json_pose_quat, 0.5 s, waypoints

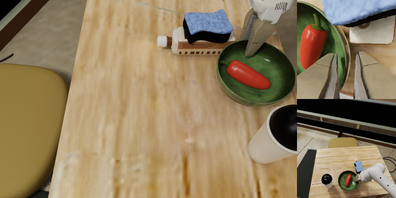R 422 -131 45, 17 35 -92, 3 -94 -35, 32. Camera 661 308 559, 2 -47 -88, -100 -6 0
{"arm": {"position": [0.422, -0.131, 0.045], "rotation": [0.176, -0.980, 0.000, -0.089], "gripper": 0.032}}

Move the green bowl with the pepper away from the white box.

{"arm": {"position": [0.422, -0.131, 0.046], "rotation": [0.174, -0.981, 0.000, -0.089], "gripper": 0.000}}
